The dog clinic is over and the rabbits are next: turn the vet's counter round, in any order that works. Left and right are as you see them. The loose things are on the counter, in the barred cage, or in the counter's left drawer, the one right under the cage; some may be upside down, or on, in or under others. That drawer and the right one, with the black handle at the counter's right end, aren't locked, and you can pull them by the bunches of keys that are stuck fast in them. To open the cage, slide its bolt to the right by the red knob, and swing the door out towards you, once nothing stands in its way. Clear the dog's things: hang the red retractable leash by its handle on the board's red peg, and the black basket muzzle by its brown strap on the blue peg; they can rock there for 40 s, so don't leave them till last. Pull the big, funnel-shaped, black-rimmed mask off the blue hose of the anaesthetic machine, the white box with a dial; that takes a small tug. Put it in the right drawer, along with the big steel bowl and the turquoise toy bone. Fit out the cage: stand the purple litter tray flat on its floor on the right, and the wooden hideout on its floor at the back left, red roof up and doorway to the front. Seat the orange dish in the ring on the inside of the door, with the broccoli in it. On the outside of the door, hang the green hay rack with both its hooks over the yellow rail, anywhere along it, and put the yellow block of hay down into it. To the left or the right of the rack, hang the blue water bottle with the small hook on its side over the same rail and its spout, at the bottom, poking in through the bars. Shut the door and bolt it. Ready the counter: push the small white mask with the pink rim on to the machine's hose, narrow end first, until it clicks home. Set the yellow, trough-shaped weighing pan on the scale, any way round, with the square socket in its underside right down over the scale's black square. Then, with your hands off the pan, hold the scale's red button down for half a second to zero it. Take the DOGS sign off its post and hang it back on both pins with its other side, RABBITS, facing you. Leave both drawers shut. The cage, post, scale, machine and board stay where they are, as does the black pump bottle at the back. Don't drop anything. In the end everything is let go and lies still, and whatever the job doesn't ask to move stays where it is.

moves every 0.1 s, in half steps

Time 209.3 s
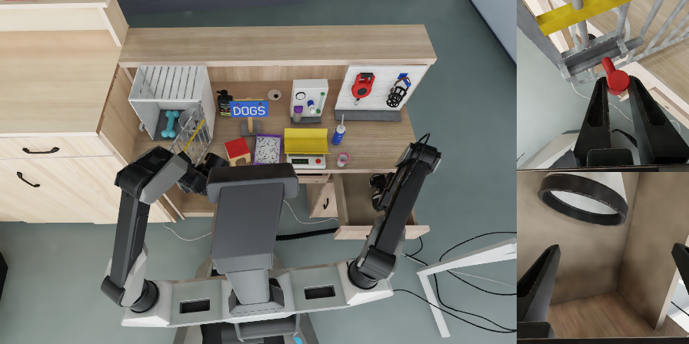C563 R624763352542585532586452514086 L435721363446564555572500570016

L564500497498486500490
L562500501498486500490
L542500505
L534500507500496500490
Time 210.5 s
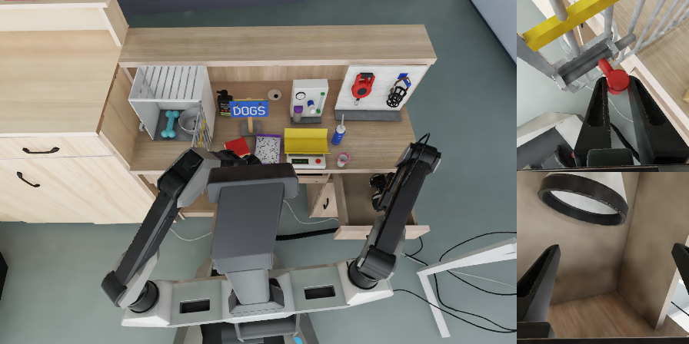C563 R624763352542585532586452514086 L452721362437564544558501581016

L515500507
L509500507
L506500504
L504500504
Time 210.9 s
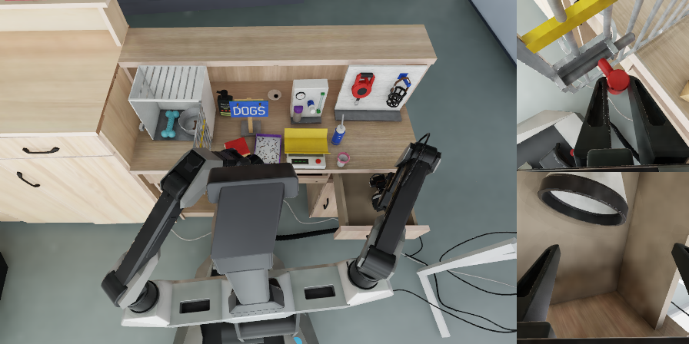C563 R624763352542585532586452514086 L453721363437564544558501582016

L502500506
L502500506
L502500504
L502500504
L502500504
L502500504500498500522
L502500504500498500522
L496500502500498502516
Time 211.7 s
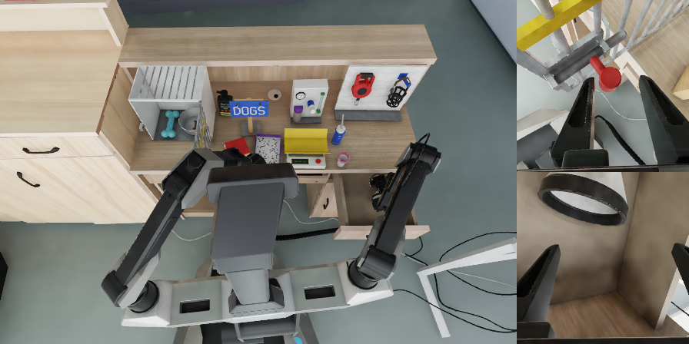C563 R624763352542585532586452514086 L455721364438565545558499582035

L488500497
L490500497
L494500498
hold
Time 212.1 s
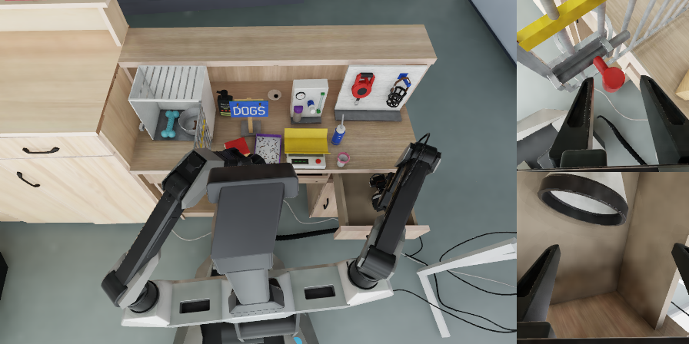C563 R624763352542585532586452514086 L454721363438564544558500582036

L515482487
L534462475
L543466465502506494540
L542480457503510490540
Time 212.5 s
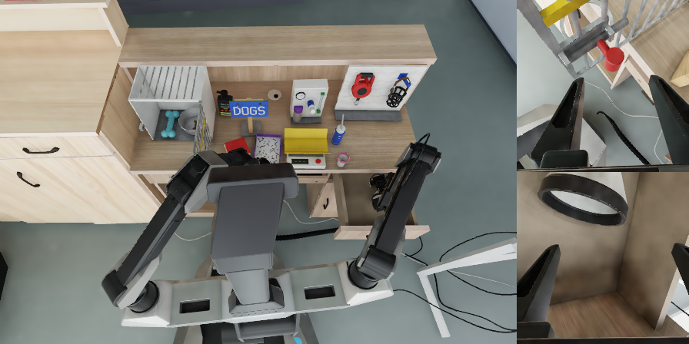C563 R624763352542585532586452514086 L459717358439565545558499581060

L512500455503508488527
L489516459503510486508
L470520453501510486500
L460518449503510488500
